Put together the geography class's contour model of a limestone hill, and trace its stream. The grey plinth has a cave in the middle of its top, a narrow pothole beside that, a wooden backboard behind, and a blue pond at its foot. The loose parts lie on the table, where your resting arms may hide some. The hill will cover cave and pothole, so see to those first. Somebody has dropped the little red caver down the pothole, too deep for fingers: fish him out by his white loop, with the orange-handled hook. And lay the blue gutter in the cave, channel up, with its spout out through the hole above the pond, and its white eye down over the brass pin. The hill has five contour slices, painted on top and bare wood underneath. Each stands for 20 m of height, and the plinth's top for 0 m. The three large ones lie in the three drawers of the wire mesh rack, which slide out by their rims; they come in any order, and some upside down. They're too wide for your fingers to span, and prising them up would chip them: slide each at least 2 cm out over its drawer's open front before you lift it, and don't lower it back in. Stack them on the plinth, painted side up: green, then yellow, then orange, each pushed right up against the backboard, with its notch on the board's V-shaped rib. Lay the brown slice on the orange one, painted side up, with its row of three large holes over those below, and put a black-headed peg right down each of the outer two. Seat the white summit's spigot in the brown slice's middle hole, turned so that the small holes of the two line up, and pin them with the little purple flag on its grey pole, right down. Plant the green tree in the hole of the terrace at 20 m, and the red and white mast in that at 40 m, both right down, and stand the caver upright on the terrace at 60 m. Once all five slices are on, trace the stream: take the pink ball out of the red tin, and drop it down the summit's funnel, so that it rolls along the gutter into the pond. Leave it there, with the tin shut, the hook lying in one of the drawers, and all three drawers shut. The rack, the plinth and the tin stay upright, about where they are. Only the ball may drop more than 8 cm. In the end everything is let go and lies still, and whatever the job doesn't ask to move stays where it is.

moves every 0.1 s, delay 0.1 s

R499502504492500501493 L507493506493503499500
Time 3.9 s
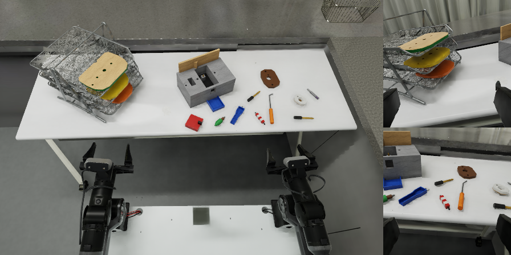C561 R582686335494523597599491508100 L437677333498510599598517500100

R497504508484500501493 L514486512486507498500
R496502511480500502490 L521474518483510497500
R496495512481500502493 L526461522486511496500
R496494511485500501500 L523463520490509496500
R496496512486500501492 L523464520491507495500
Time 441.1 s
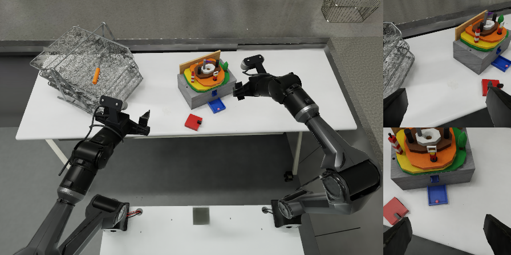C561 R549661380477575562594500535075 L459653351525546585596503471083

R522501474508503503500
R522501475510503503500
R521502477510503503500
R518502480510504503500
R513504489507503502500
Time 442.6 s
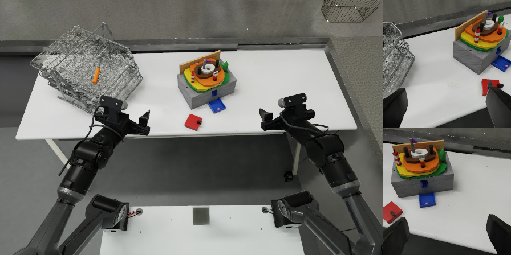C561 R566653354476548584596499528079 L459653351525546585596503471083

R500510510
R499510512
R499510512
R499510513
R499510513
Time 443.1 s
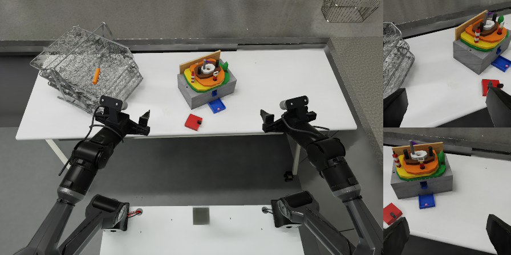C561 R566653353476547585596499528079 L459653351525546585596503471083

R499508510
R499508507
R500505504
R500503502
hold
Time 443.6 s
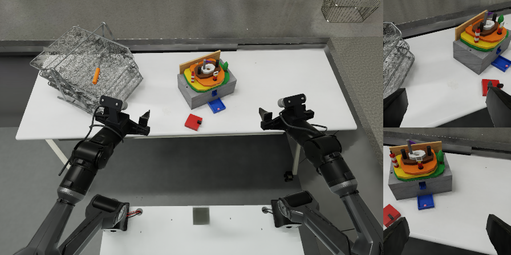C561 R566655356477548585596499527079 L459653351525546585596503471083

hold
hold
hold
hold
hold
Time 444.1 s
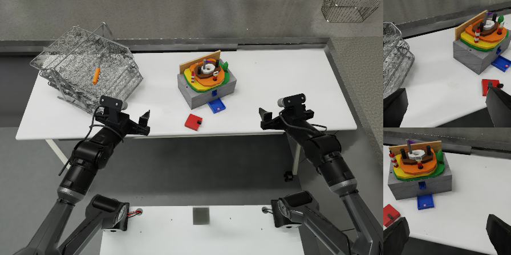C561 R566655356477548585596499527079 L459653351525546585596503471083

hold
hold
hold
hold
hold
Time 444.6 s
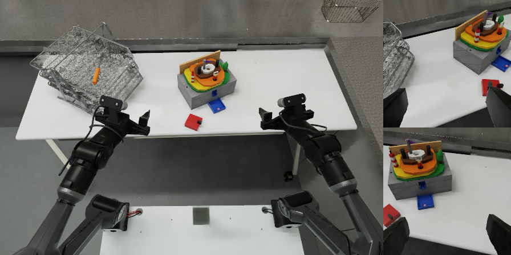C561 R566655356477548585596499527079 L459653351525546585596503471083

hold
hold
hold
hold
hold
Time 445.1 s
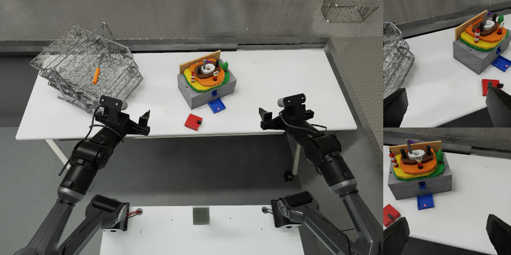C561 R566655356477548585596499527079 L459653351525546585596503471083

done
